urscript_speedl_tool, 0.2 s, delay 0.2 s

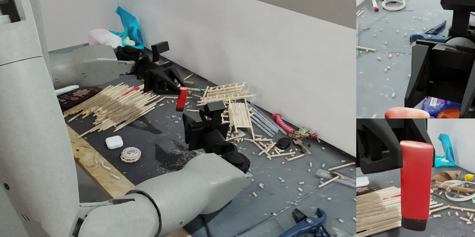R 40 575 1023, -41 -18 89, 90 5 42, 46. L 7 532 1089, 71 13 -69, -70 0 -72, 23. Camera 703, 0 49 87, 100 0 0

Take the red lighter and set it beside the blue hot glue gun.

speedl(in_tool([0.003, 0.005, 0.011, 0.00, 0.00, 0.00]), a=5) # right
rq_move(124) # right
speedl(in_tool([0.011, 0.010, 0.009, 0.02, 0.09, -0.01]), a=5) # left
rq_move(211) # left
